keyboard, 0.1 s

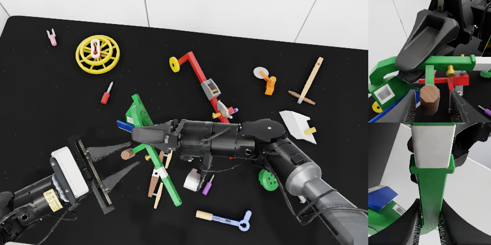R -75 573 199, -98 16 12, -19 -89 -41, 14. L -101 596 167, 85 15 51, 46 27 -85, 32. Camera 800, 0 93 36, 100 0 0

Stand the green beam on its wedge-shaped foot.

R> x14 L> x1
